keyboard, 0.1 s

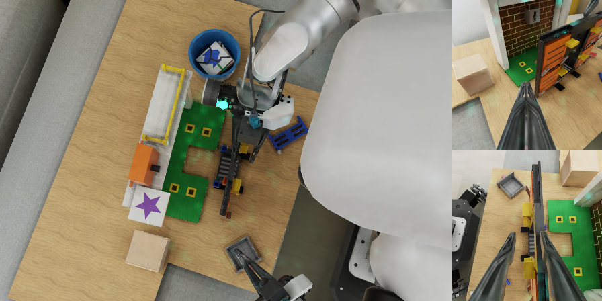R 28 789 143, -19 67 -72, -97 -3 23, 25. L 26 820 -16, -63 22 74, 76 0 65, 0. Camera 955, 0 98 18, 100 0 0

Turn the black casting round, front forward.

R> a3 f1 L> a1 r1 s3 l1
